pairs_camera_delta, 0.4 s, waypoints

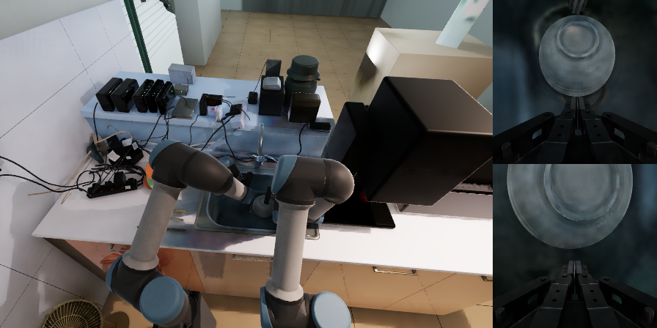R 187 249 1261, 7 50 86, 27 -84 47, 1. L 16 189 1273, 43 69 58, -28 71 -64, 1. Camera 973, 2 -67 -74

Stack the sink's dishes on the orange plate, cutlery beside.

R: position x=-3 y=+6 z=+11 rotation rx=-0.1 ry=-0.2 rz=-0.2 grip=-1 | L: position x=+1 y=+10 z=+10 rotation rx=-0.1 ry=-0.2 rz=-0.1 grip=-1
